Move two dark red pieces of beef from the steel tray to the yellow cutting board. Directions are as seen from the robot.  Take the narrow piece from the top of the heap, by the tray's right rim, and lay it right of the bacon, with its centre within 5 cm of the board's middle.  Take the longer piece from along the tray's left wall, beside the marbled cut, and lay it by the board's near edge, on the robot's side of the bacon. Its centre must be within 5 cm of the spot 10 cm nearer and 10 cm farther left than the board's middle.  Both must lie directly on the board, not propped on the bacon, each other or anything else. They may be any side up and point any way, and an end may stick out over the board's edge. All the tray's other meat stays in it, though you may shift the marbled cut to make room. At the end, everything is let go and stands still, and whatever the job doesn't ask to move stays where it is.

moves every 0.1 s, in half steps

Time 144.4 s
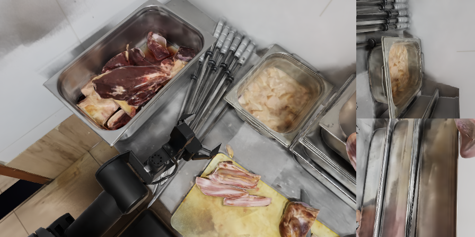C568 R609660233557528577581498442107e523656126 L528661312575528560562500422107e424658223

L478486511492502506490
L456472522486502514490
L442452534487502516478e487496571
L442452534487502516484e492494583
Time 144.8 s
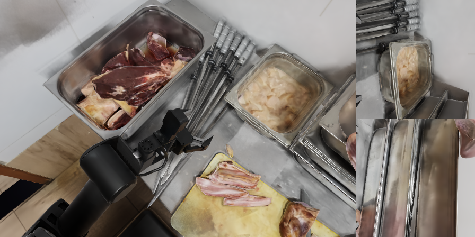C568 R609660233557528577581498442107e523656126 L519658315573543553560497420089e424657232

L441454539490500516490
L443458535489502515483
L438464535486502514485
L438468535488500513490
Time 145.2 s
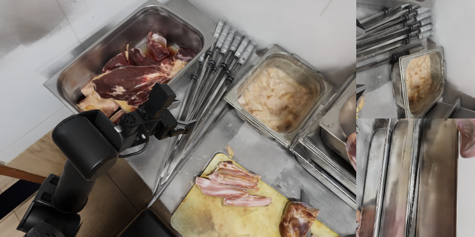C568 R609660233557528577581498442107e523656126 L508652320569556546558495419070e424654248

L438472535487506516490e438438603
L429484537485512523491
L436490533488508520494e405408586
L430494535490510522493e412400569
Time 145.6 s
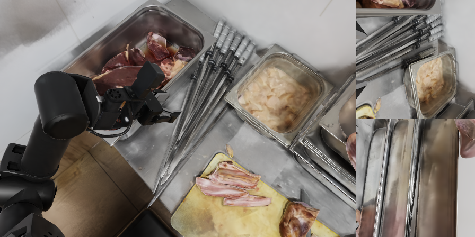C568 R609660233557528577581498442107e523656126 L497649325565568535552494415060e410640265

L428504530484518524494
L452504520490512516500
L453508522493510516494
L440516516486516520495e440388525
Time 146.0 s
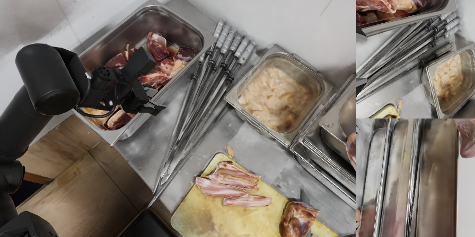C568 R609660233557528577581498442107e523656126 L487650328559578521543492410053e399623272

L446510523491510518500e450398521
L446518517490512519493
L445518513487514519494
L446514517491512518500
